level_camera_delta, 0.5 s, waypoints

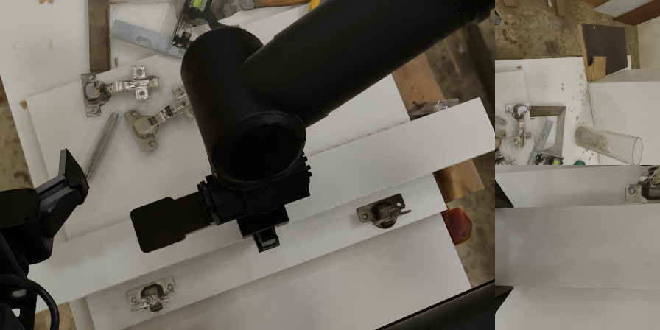R 7 773 88, 0 100 1, -33 0 94, 70. L -240 619 119, -16 59 79, 98 2 19, 107. Camera 818, 0 98 18, 100 0 0

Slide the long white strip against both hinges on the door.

R502514494500500500485
